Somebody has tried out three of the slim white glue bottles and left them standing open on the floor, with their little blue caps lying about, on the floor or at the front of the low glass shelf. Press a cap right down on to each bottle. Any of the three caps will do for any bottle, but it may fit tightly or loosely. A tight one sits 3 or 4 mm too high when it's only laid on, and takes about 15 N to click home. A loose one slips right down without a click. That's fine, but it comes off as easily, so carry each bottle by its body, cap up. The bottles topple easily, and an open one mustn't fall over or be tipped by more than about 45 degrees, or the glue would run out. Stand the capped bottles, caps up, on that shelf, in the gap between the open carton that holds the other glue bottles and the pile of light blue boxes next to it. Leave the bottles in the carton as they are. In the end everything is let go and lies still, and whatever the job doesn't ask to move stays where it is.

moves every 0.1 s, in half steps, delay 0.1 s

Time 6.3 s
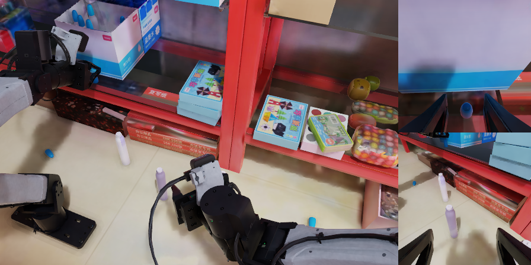C547 R491642344454529584587500549069 L427630425533546583593499464041

R464544465506480505500
R464552462504478499500
R466562485504468495500
R463554508504460499500
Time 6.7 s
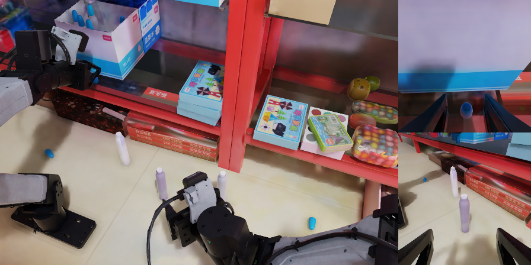C547 R486648340446524581583502555069 L427630425533546583593499464041

R473554528504462495500
R481546532501466492500
R482528526502470496500
R481514522504472499500
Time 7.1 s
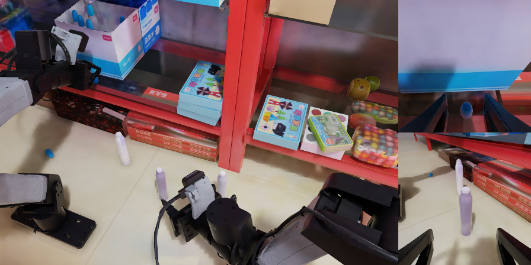C547 R485657347437524574577500564069 L427630425533546583593499464041

R478504517503476500500
R476500515504482502500
R474492515505486504500
R478494514505488504500
